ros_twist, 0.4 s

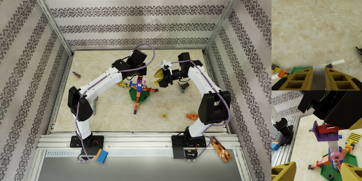R 297 -113 250, -3 94 -34, 95 -8 -31, 57. L 372 -30 249, 59 -33 -74, -23 -94 24, 16. Camera -173 -11 966, 49 2 -87, 0 -100 -2

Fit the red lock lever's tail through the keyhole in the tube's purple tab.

right_twist: {linear: {x: 0.000, y: 0.000, z: 0.000}, angular: {x: 0.00, y: 0.00, z: 0.00}}
right_gripper: {position: 0.057}
left_twist: {linear: {x: 0.003, y: -0.003, z: -0.023}, angular: {x: 0.20, y: 0.26, z: -0.02}}
left_gripper: {position: 0.000}
